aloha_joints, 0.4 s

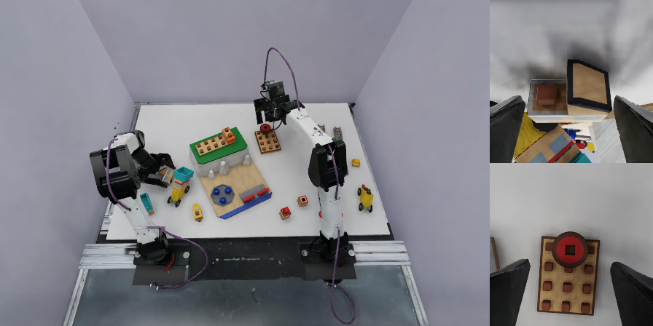R joints 21 129 117 -33 4 3, 549 -105 137, 69 20 -70, 27 -96 0, 76. L joints 18 116 77 -60 13 -58, 316 328 19, -7 -26 -96, 97 -25 0, 88. Camera -173 14 950, 51 -2 -86, -1 -100 1
[0.308, 2.019, 1.349, -1.039, 0.225, -1.012, 0.97, 0.360, 2.254, 2.045, -0.581, 0.063, 0.061, 0.84]

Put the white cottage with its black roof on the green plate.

[0.305, 2.019, 1.348, -1.039, 0.226, -1.016, 0.93, 0.360, 2.254, 2.045, -0.581, 0.063, 0.061, 0.84]
